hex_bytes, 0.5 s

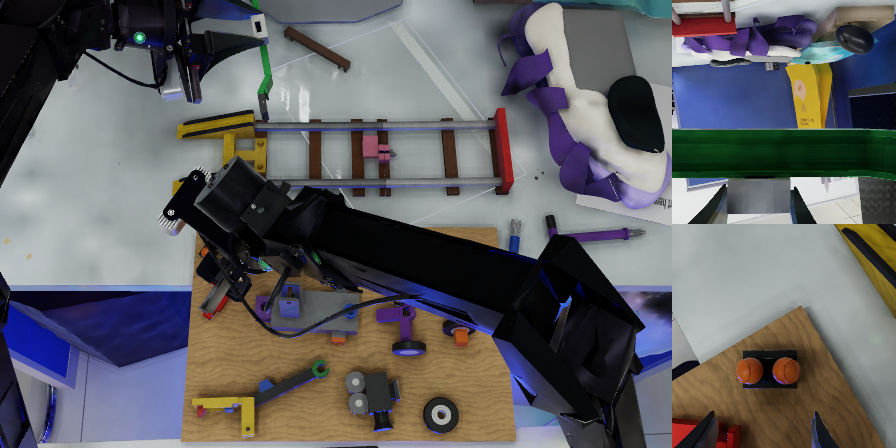R -122 811 292, -44 86 24, 49 1 87, 40. L -83 638 482, 90 38 22, -19 -13 97, 28. Camera 855, 1 93 37, 100 -1 0

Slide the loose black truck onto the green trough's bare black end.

80080080080080080087F7DC7FB7EA8117D77A8FFF
